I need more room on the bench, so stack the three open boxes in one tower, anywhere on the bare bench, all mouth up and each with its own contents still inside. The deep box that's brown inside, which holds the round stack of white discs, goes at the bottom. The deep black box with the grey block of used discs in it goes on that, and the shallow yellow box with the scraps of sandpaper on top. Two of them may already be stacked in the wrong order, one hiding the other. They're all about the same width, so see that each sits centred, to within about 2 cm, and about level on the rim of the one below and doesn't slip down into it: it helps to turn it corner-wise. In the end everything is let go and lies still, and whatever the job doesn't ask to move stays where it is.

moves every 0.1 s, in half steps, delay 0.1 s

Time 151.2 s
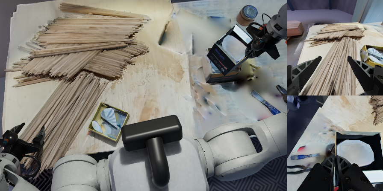C573 R599718355477597489440495580002e616629287 L394735294512560579599499486082e451717201

R505512497
R502512498
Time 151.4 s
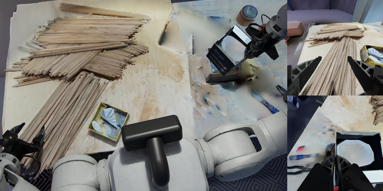C573 R599719355477597489440495580002e615627288 L394735294512560579599499486082e451717201

R502510500
R502510500
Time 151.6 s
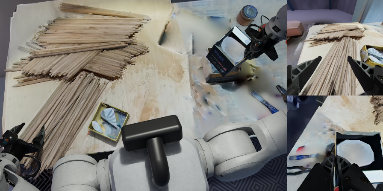C573 R599720354477597489440495580002e615628288 L394735294512560579599499486082e451717201

R502506500
hold
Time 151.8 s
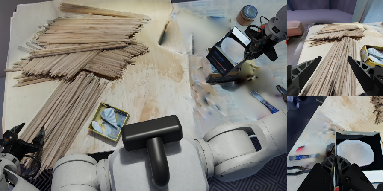C573 R599721354477597489440495580002e615628288 L394735294512560579599499486082e451717201

hold
hold
R500500502500502498533
